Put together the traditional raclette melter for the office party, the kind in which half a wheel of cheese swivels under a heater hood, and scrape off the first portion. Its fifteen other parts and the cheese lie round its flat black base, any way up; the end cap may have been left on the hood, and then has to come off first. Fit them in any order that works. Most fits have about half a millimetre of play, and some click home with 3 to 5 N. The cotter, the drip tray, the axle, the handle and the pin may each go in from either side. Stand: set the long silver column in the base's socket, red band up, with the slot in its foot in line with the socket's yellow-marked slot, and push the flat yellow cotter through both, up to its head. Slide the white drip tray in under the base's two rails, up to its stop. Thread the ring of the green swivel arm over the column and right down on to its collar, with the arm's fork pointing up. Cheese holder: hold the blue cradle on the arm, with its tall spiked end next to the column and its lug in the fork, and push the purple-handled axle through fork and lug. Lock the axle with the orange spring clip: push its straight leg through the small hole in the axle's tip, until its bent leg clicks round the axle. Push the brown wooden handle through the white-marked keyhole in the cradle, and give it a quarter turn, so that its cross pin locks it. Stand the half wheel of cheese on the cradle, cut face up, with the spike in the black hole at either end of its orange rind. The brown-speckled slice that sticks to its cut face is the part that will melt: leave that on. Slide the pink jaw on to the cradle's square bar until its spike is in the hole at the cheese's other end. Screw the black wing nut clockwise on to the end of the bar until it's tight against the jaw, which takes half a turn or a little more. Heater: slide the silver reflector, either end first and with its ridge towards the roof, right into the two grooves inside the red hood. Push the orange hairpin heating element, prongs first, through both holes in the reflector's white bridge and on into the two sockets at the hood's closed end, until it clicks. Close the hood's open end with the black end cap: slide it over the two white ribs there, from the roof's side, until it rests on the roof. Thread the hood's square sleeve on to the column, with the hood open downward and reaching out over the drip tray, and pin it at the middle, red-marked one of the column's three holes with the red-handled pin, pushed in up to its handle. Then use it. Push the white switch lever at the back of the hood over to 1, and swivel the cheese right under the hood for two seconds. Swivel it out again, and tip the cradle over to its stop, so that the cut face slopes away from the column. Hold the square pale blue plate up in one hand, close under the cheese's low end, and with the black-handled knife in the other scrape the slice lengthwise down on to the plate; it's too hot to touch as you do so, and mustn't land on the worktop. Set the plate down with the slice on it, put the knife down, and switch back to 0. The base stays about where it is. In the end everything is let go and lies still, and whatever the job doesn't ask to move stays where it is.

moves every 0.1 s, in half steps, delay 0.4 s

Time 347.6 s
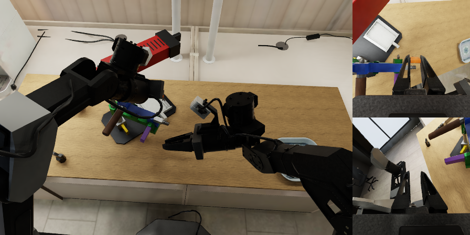C559 R494632314403523499514560578017 L489632354537579549592476469016

L494522502499502520490
L500516502501502510490
L498516500498502506490
L496514500
L496516500498502506490
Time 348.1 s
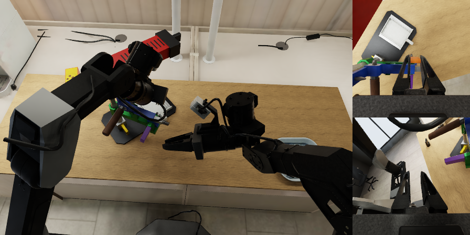C559 R494632314403523499514560578017 L487638355520586547594497466016

L494518500498502506490
L496516500500500504490
L496514500
L500508500
hold
